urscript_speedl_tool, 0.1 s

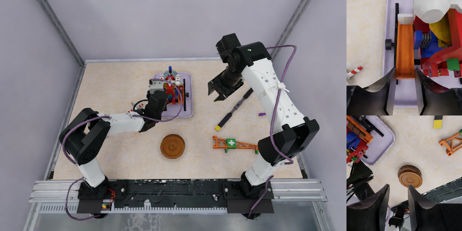R 145 602 428, -7 96 27, 63 25 -74, 30. L -89 770 521, 2 42 91, 100 -2 -1, 29. Camera 855, -2 87 49, 100 2 0

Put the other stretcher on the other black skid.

speedl(in_tool([0.000, 0.000, 0.000, 0.00, 0.00, 0.00]), a=5) # right
rq_move(166) # right
speedl(in_tool([-0.003, 0.005, -0.002, 0.00, 0.00, 0.00]), a=5) # left
rq_move(255) # left
